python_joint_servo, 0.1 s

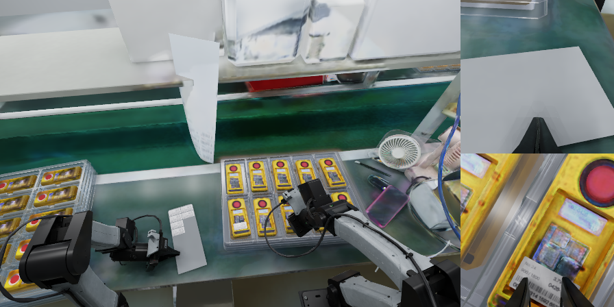R joints 15 65 35 -37 -6 -13, 235 -233 72, 36 20 -91, 48 -87 0, 23. L joints 5 101 27 -22 63 95, 191 176 14, 2 -90 -44, -100 -4 3, 0. Camera -104 -10 847, 65 -4 -76, -9 -100 -3
right.servo_j([0.255, 1.128, 0.615, -0.642, -0.100, -0.232])
right.gripper.move(0.023)
left.servo_j([0.084, 1.762, 0.473, -0.390, 1.106, 1.664])
left.gripper.move(0.000)

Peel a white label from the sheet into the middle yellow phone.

right.servo_j([0.255, 1.128, 0.614, -0.639, -0.100, -0.232])
left.servo_j([0.082, 1.770, 0.469, -0.359, 1.011, 1.668])
